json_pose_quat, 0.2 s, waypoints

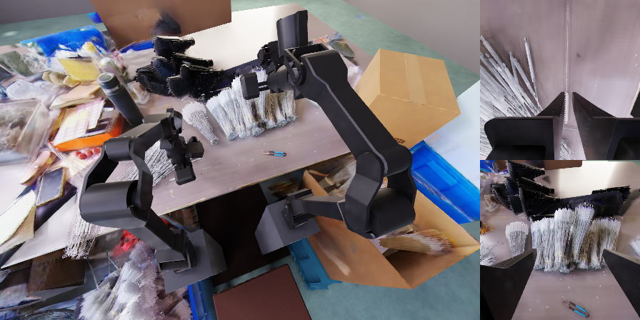R 350 -198 295, 79 -3 -62, -2 -100 2, 86. L 291 126 44, -1 1 -100, -100 -4 1, 9. Camera -72 29 621, 49 -17 -85, -33 -95 -1
{"right": {"position": [0.350, -0.198, 0.295], "rotation": [0.013, 0.899, -0.006, 0.438], "gripper": 0.086}, "left": {"position": [0.291, 0.126, 0.044], "rotation": [0.003, 0.722, -0.692, -0.008], "gripper": 0.009}}

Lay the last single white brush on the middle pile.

{"right": {"rotation": [0.014, 0.899, -0.006, 0.439]}, "left": {"position": [0.291, 0.120, 0.040], "rotation": [0.003, 0.725, -0.688, -0.010], "gripper": 0.011}}
